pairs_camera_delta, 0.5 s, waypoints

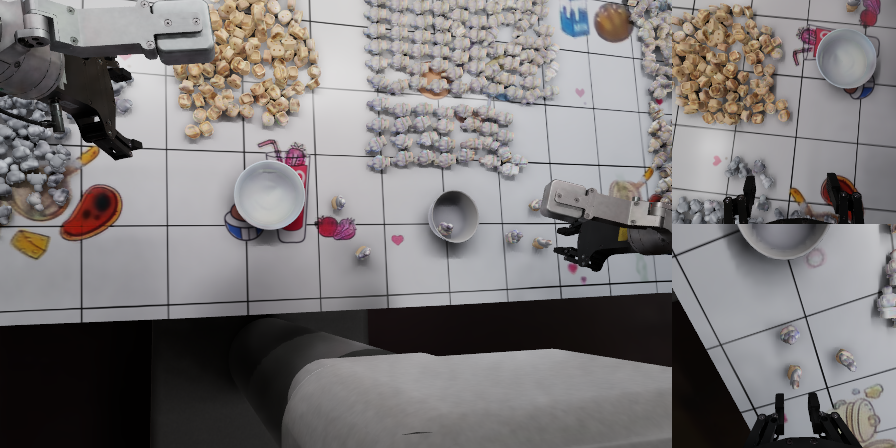R 343 25 776, -30 11 95, 26 -95 19, 23. L -224 -121 549, 12 4 99, 18 98 -6, 69. Camera 707, 30 -11 -95

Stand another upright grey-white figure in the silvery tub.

R: position x=+0 y=+0 z=+6 rotation rx=-0.2 ry=+0.2 rz=+0.0 grip=-1 | L: position x=-12 y=-3 z=-6 rotation rx=+0.3 ry=+0.1 rz=-0.7 grip=+1
